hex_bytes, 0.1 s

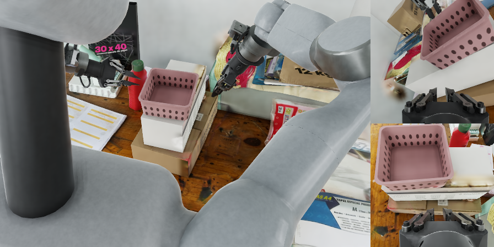R 87 734 826, -41 89 18, 29 -6 95, 20. L -151 754 901, 83 52 22, -19 62 -76, 19. Camera 969, 0 72 69, 100 0 0

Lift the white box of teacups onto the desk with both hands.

80281781F800800800C9C8157F67FF7FE7FD7F8CA9
